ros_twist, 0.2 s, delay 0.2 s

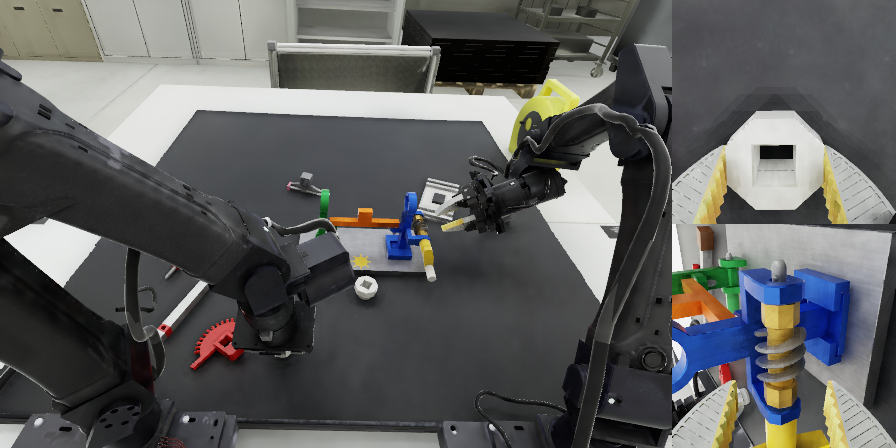R 364 -173 96, -1 87 -50, 0 -50 -87, 35. L 133 108 32, 26 0 -97, 0 -100 0, 37. Camera -155 38 522, 76 -1 -65, 2 -100 4

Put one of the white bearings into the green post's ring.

right_twist: {linear: {x: 0.000, y: 0.000, z: 0.000}, angular: {x: 0.00, y: 0.00, z: 0.00}}
right_gripper: {position: 0.034}
left_twist: {linear: {x: -0.007, y: 0.006, z: 0.082}, angular: {x: 0.04, y: 0.02, z: -0.01}}
left_gripper: {position: 0.000}
